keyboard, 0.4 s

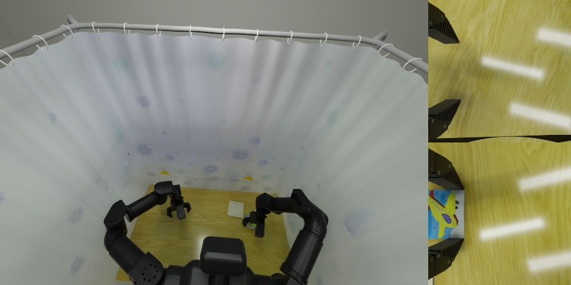R 292 1259 432, 0 100 0, -98 0 19, 86. L -196 1198 489, 0 100 0, -95 0 -30, 97. Camera 1257, 2 72 70, 100 -3 0

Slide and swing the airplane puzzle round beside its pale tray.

R> d4 w21 x3 L> x1
